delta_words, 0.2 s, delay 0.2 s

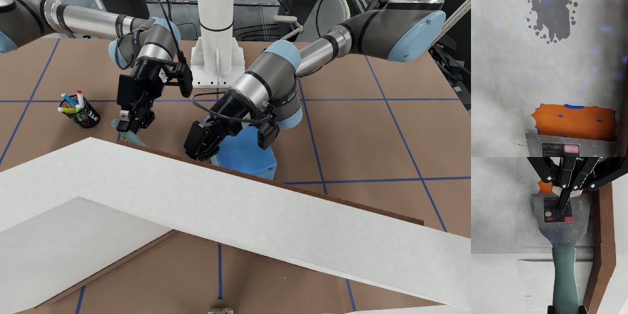R -204 352 217, -12 -1 -99, 0 -100 1, 26. L -85 353 137, -65 21 -73, -14 -98 -16, 1. Camera 703, 5 91 42, 100 -5 0

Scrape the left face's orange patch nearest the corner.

R left 29 away 7 tipaway 0 close 26 L left 29 away 7 tipaway 0 open 1
